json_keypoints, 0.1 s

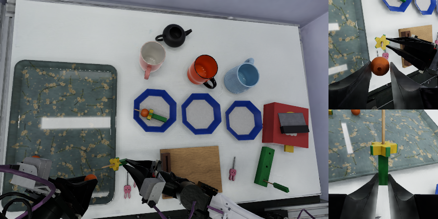R 234 175 77, 37 92 -11, 90 -33 27, 13. L 215 274 187, 66 -48 -57, -10 -82 57, 28. Camera 300 200 708, 15 -21 -97, -2 -98 21
{"right": {"points": [189.6, 64.4, 89.9, 218.9, 180.6, 72.6, 248.9, 169.7, 81.6]}, "left": {"points": [135.2, 331.5, 255.4, 212.2, 254.1, 200.3, 217.2, 293.0, 173.2]}}

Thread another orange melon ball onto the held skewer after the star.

{"right": {"points": [189.6, 64.3, 90.0, 224.8, 178.4, 74.2, 242.9, 171.8, 79.6]}, "left": {"points": [151.7, 326.1, 255.4, 230.0, 253.8, 197.3, 234.1, 283.5, 177.1]}}
